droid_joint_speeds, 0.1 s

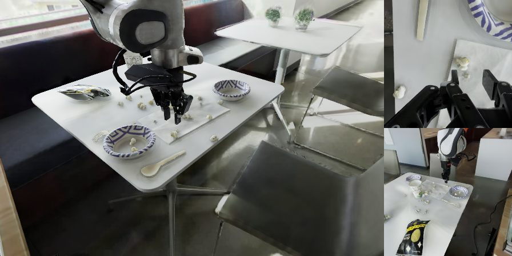R joints -5 25 4 -125 -3 149 -14, 559 -6 70, 0 0 -100, -26 97 0, 37. Camera 218 -531 473, 51 64 -58, 78 -63 -2

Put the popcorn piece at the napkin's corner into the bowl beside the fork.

[-0.01, 0.31, -0.01, 0.11, -0.04, 0.18, 0.01, 0.58]
